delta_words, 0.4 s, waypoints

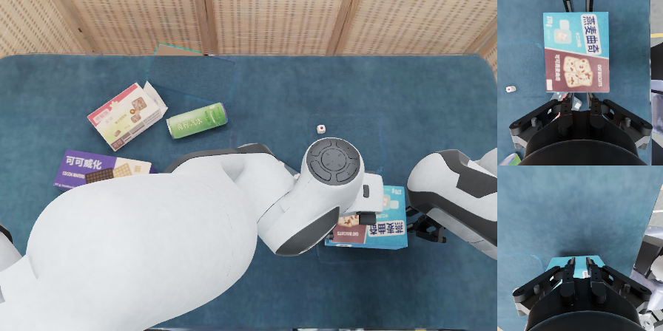R 342 770 163, -20 98 -6, -7 -8 -99, 25. L 160 762 176, 16 99 2, -9 3 -100, 30. Camera 861, 0 94 35, 100 0 0

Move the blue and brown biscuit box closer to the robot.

R left 38 up 7 near 12 tipnear 3 open 1 L right 9 up 12 near 10 tipnear 1 cw 1 tipright 4 open 1
